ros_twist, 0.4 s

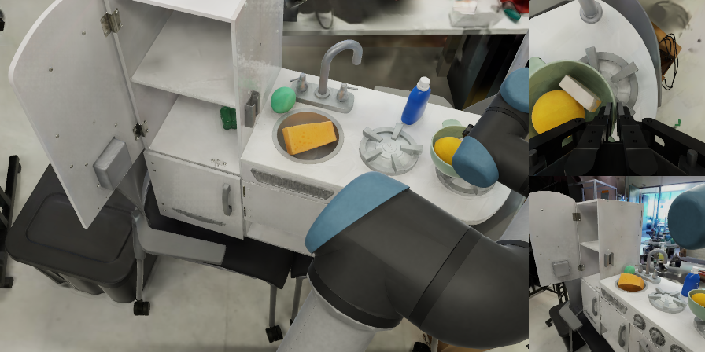R 716 -342 188, 24 -10 -97, -59 -81 -6, 6. Camera -8 61 1138, 57 3 -82, 6 -100 0

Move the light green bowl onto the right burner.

twist: {linear: {x: 0.001, y: -0.010, z: 0.004}, angular: {x: 0.02, y: -0.02, z: -0.01}}
gripper: {position: 0.000}
